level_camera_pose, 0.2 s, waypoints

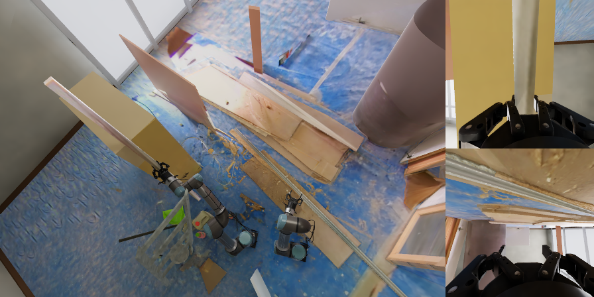R 259 2375 446, 41 15 90, -91 0 41, 88. L -816 1703 564, -70 -1 71, -71 0 -70, 44. Camera 2595, -16 92 36, 98 17 0
R565999362541515590409500541088 L296926391430499571429500430044

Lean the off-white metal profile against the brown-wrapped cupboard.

L296926392430499571429500430003
